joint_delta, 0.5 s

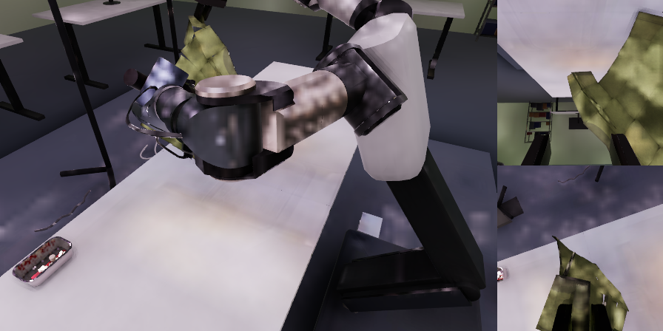R joints -125 -47 54 -63 -80 95 -23, 529 -75 524, 45 12 -88, -27 -93 -26, 12. L joints -56 95 -40 -108 140 57 -15, 336 172 332, 1 -77 -64, 100 1 0, 45. Camera -84 792 755, 36 -70 -61, -89 -46 0

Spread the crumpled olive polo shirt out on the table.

R464517499567501508474496
